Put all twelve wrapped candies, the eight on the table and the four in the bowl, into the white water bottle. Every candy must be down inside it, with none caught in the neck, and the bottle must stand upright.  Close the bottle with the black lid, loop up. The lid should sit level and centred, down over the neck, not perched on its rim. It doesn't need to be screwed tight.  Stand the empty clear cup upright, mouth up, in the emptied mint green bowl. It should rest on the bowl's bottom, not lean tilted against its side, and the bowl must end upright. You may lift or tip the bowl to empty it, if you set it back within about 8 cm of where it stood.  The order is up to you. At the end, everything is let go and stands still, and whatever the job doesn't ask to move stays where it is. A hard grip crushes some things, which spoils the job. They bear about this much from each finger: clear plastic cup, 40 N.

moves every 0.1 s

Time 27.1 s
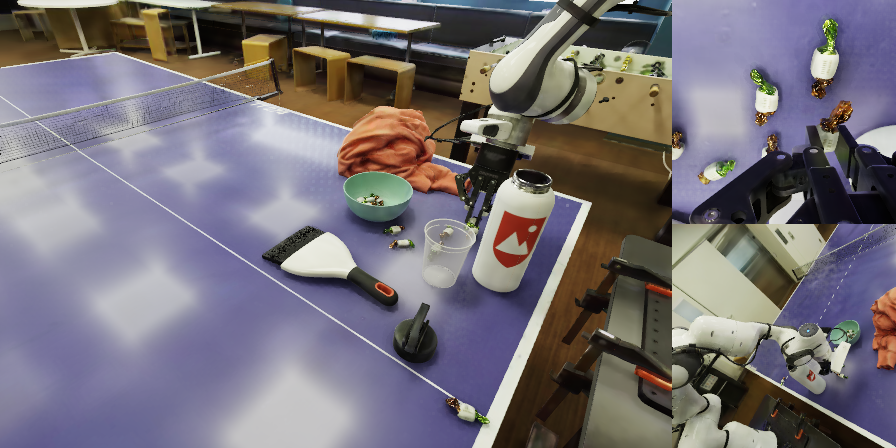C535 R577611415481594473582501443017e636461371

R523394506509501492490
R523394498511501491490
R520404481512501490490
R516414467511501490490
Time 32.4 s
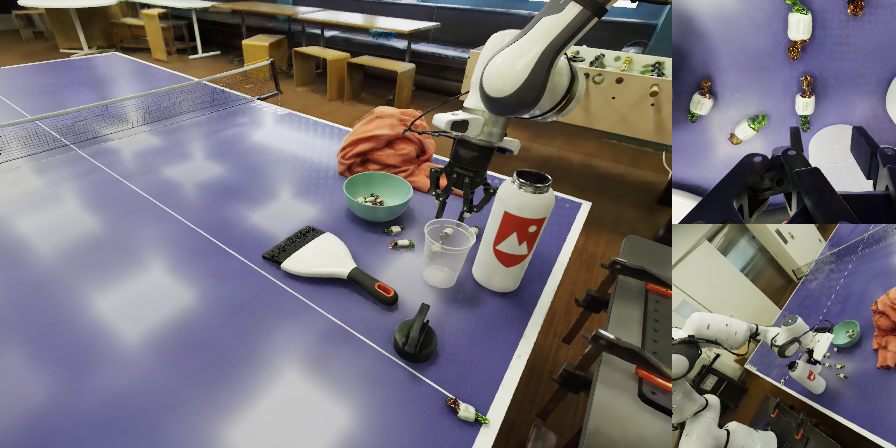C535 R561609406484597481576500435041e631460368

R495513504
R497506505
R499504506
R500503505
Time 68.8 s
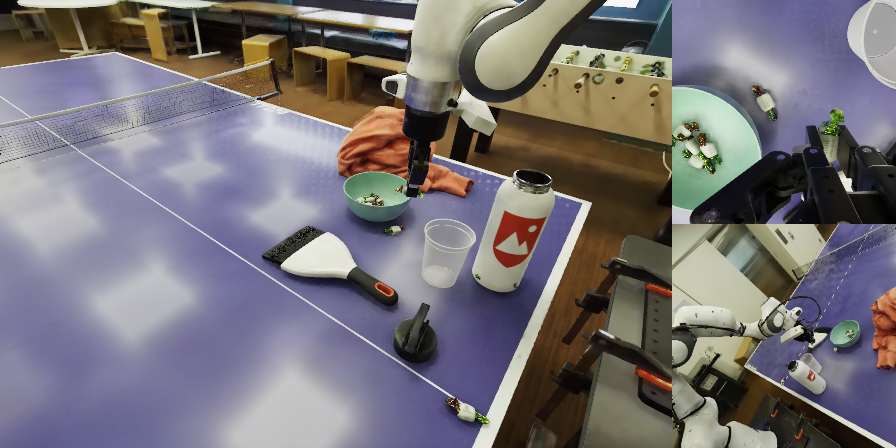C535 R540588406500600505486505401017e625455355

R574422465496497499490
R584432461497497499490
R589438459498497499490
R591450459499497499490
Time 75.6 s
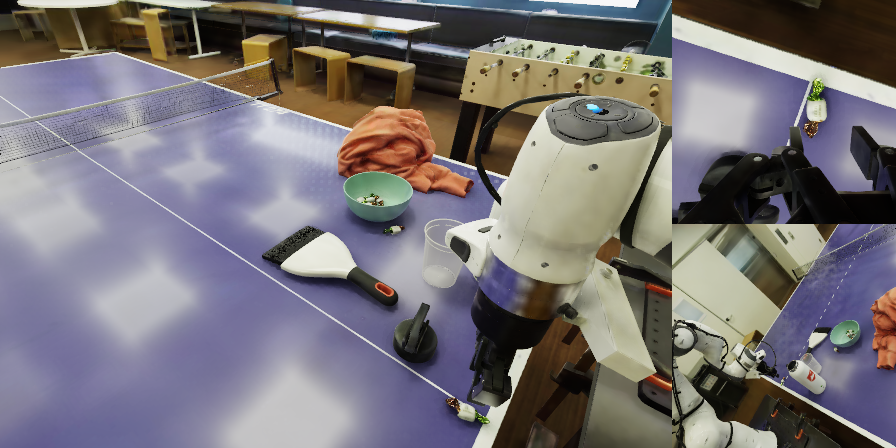C535 R548611317501600500465501406041e612455342

R501504497
R501502498
hold
hold
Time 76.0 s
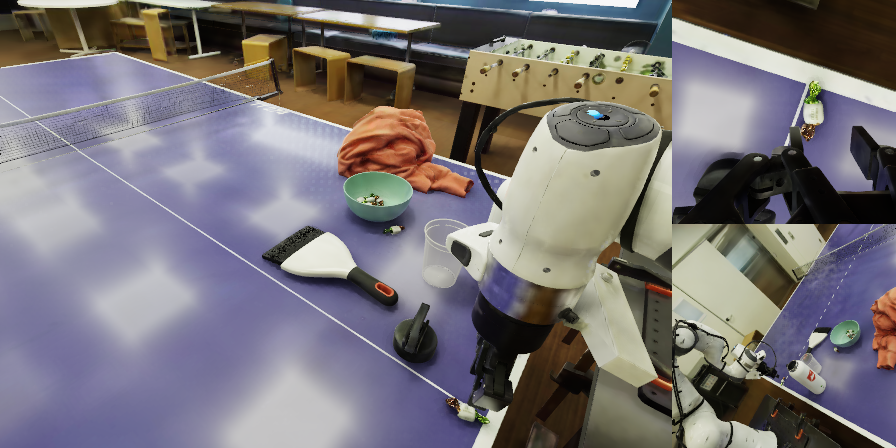C535 R548612316500600500465500406041e611456342

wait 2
R501512500
R502524500500499500500
R502535499
R500542498
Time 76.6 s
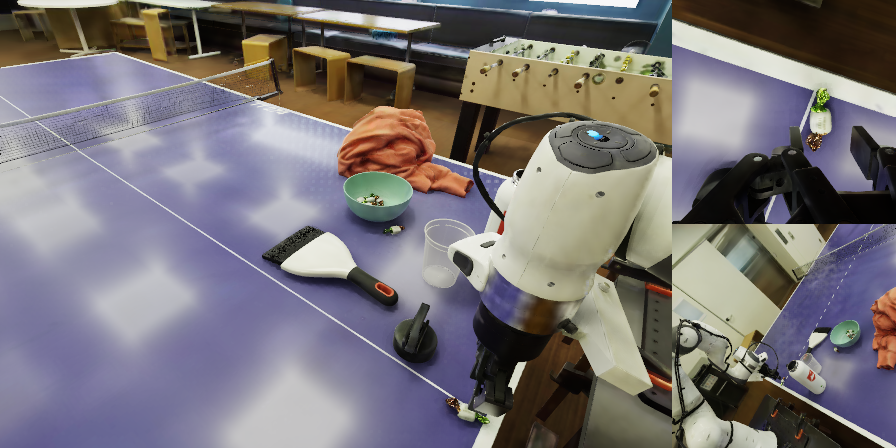C535 R549617317500600500466500406041e607458342

R497538497
R495533497
R493521498
R493511499
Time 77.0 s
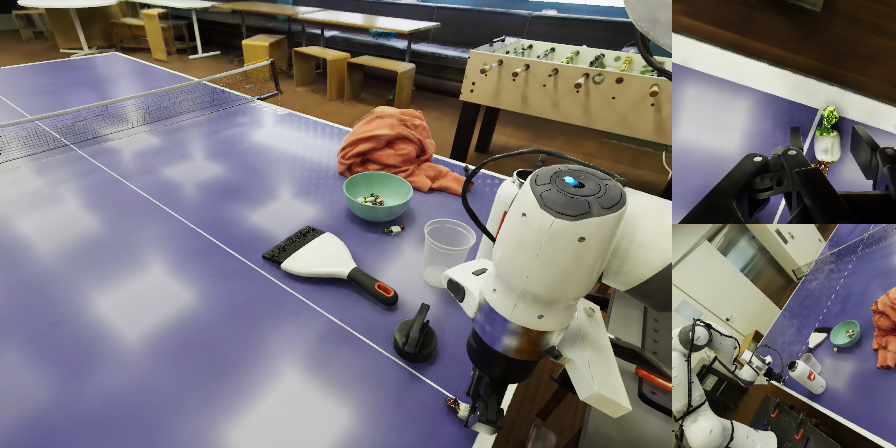C535 R550626316501600499466500406041e600465343

R493504500
R494500500
R496500500
R497500500
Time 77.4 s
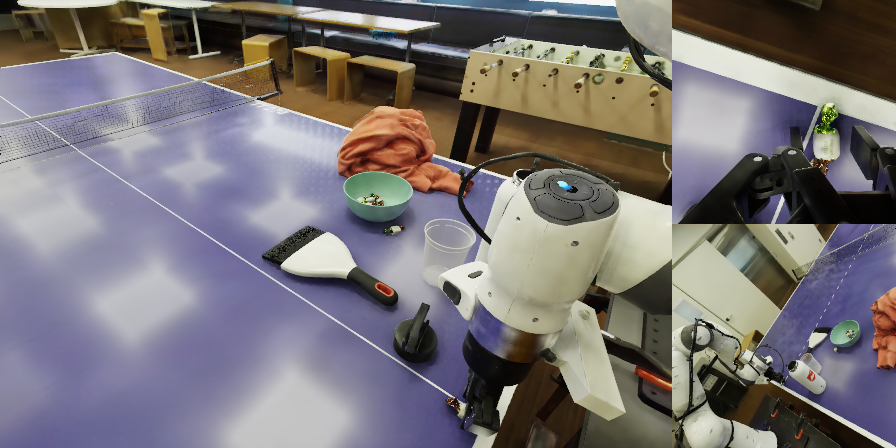C535 R549627316501600499466500406041e599466343

R498500500
hold
hold
R500500500500500500460
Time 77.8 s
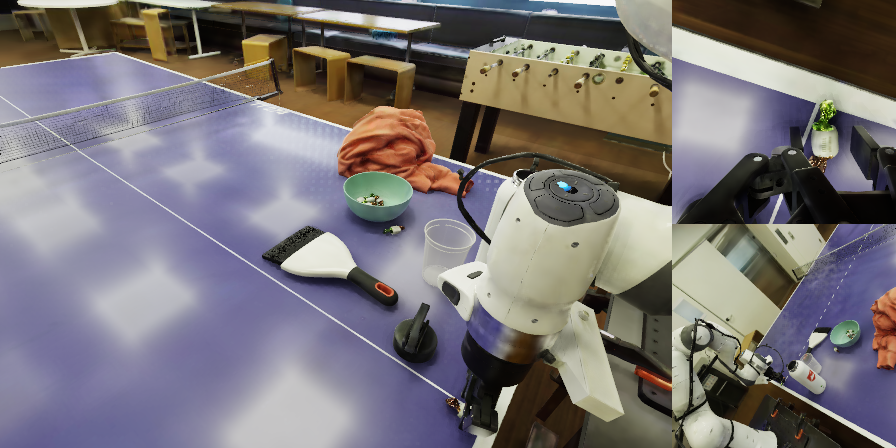C535 R548627316500600500466500406040e599466343

R500500500500499500460
R500500500500499500462
R500500500500500500472
R500500500500500500482
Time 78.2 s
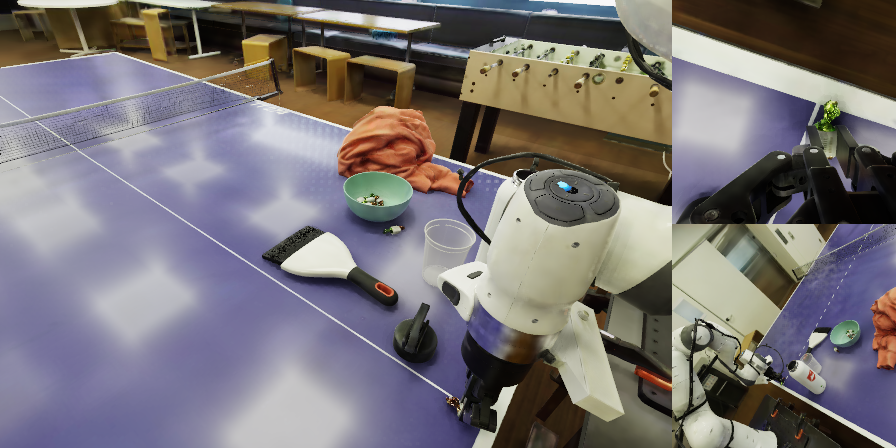C535 R548627316500600500466500406017e599465343

R500500500500500500483
R500500500500500500483
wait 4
R500487501
R501475501
R504450507
R509428514
R521412530502498499490
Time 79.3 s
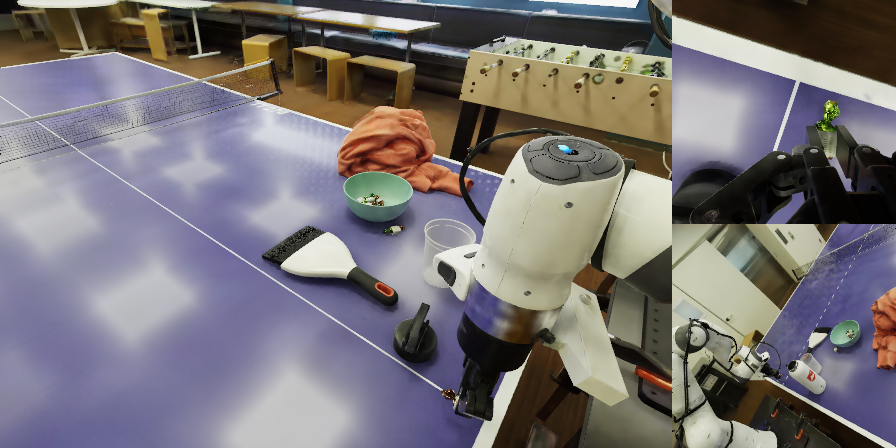C535 R544616314498600495464495407017e607460343

R533406543504498499490
R546412559506497498490
R556421570508497497490e600453363
R563430580509496496490e589471356
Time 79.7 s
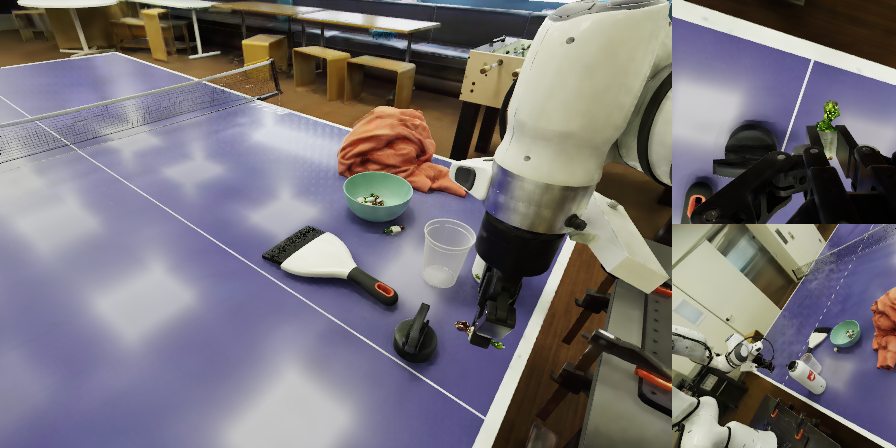C535 R548593325498600493463493407017e630445332

R564430586508496497490e583486364
R562426591507497500490e577497382
R557425591506497502490e567504405
R555434583505497502490
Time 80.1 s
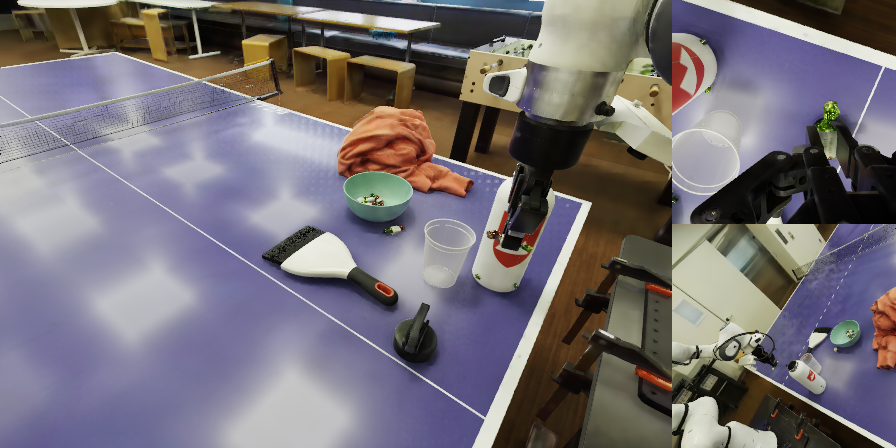C535 R562574352500600499464499407017e646441306

R553448574502497501490
R551464570
R550475571
R544493563499497498490
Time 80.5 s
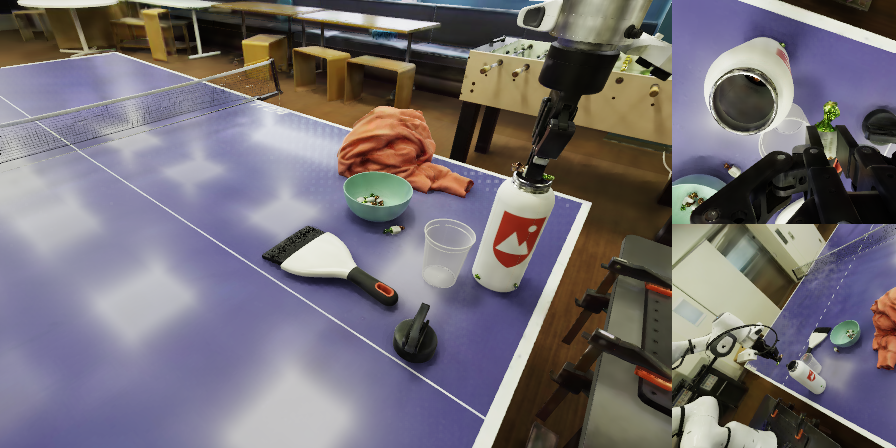C535 R576562375498600502464501407017e653442299

R537507553498497498490
R523518533498497498490
R512526518498497499490
R504521508498497499490
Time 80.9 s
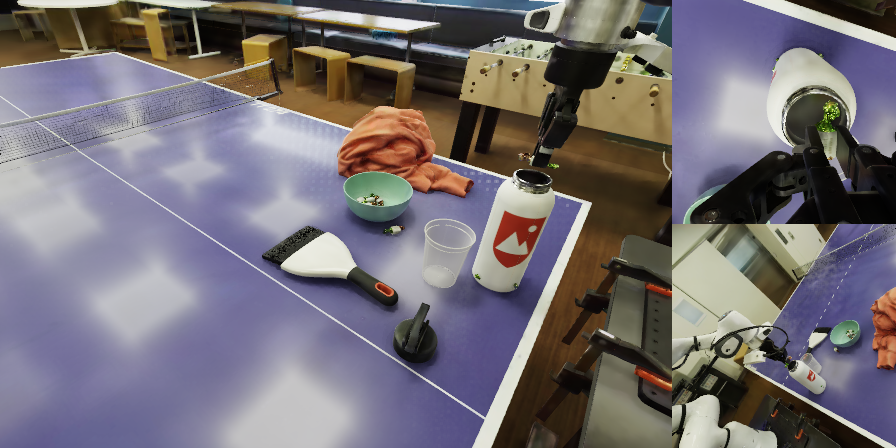C535 R583565385499600501463501407017e650441304

R502515503498496499490
R503508502499497499490
R503504502499497500490
R503502502
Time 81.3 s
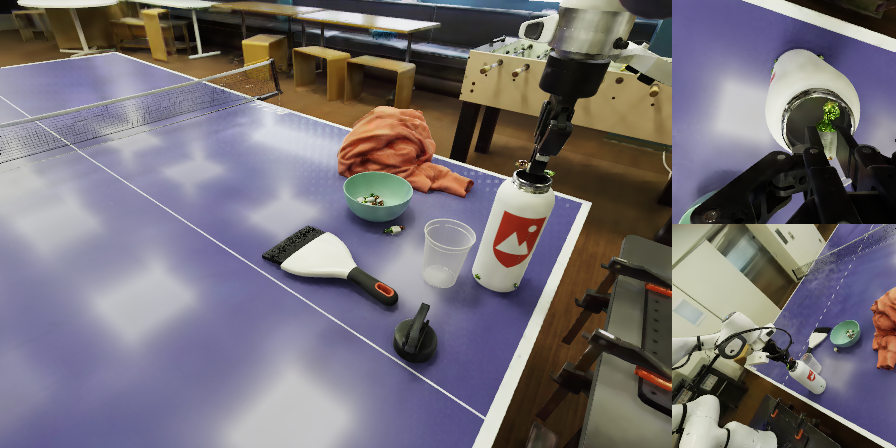C535 R583567385500600500464500407017e649441307

R503502502
R502502502
R501502500
R500502499
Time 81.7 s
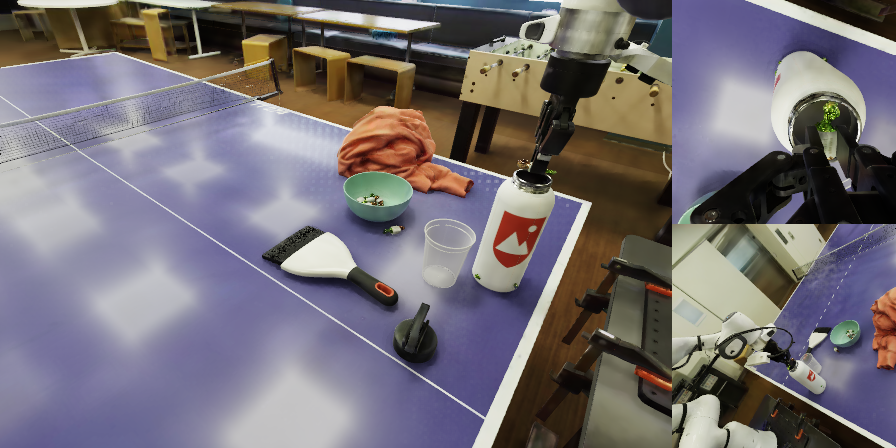C535 R584568386500600500466500406017e649441307

R499501498
R498500498
R498500499
R498500499
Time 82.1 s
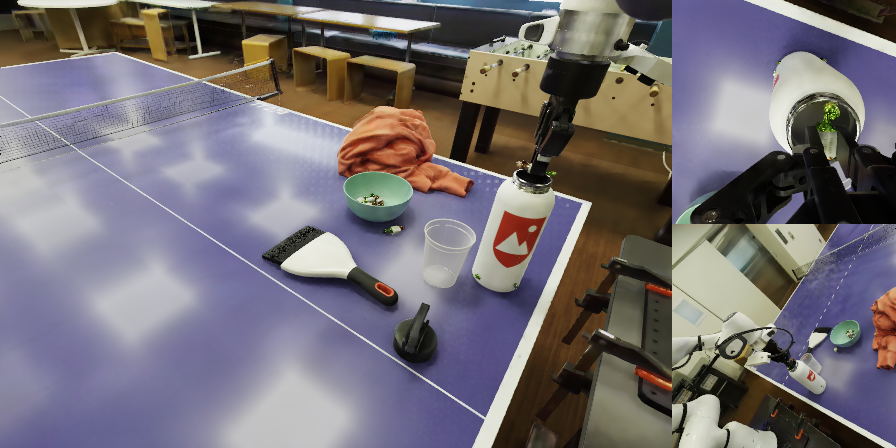C535 R584568386500600500467500406017e648441307

hold
hold
hold
hold
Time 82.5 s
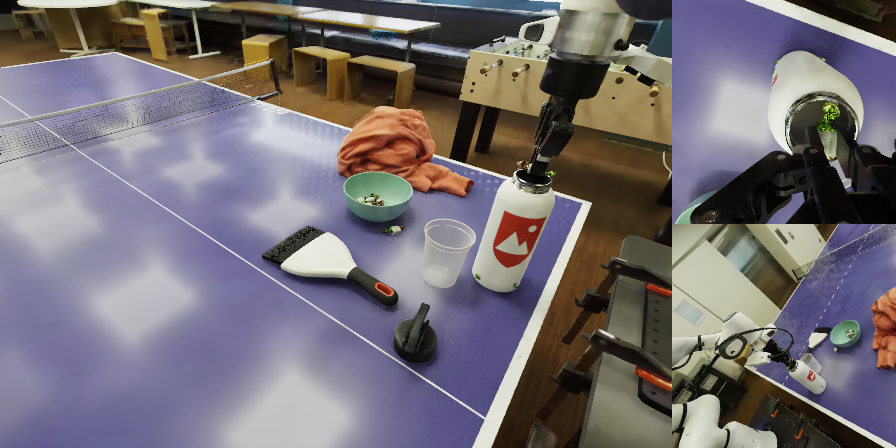C535 R583568386500600500466499406017e648441307

R500500500500500500525
R500500500500500500525
R500500500500500500525
R500500500500500500516
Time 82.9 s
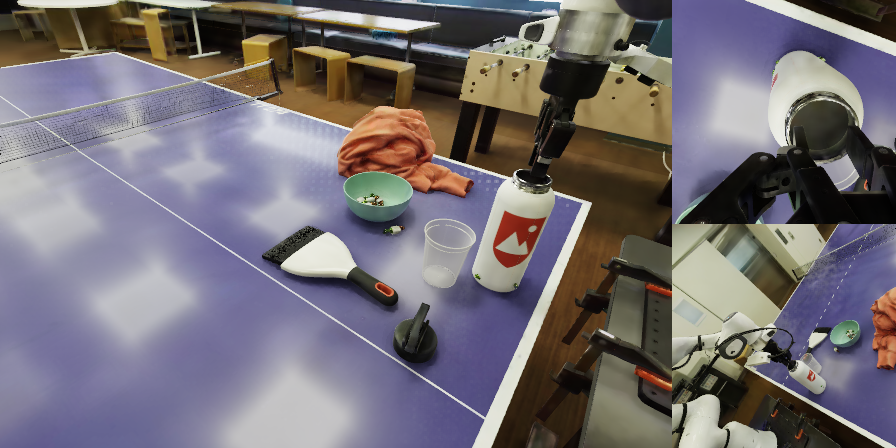C535 R583568386500600500466499406035e648441307

R500500500500500500506
hold
hold
hold
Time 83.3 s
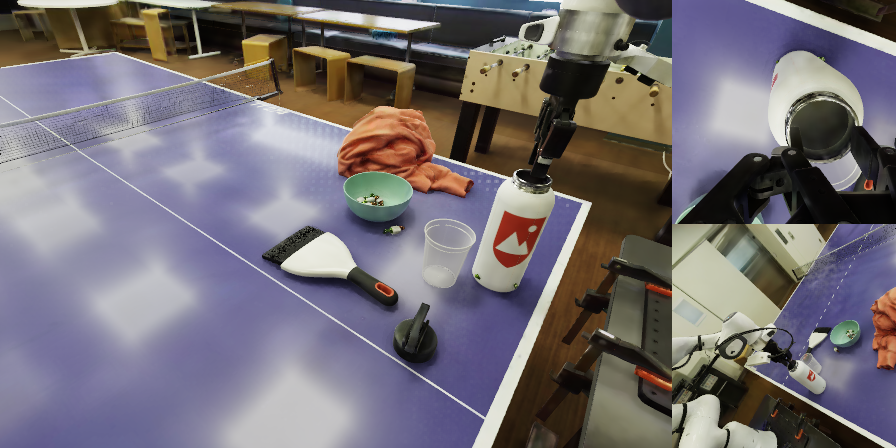C535 R583568386500600500466499406041e648441307

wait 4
R495491503
R491483506
R475488517501505500500
R463496525502511500500
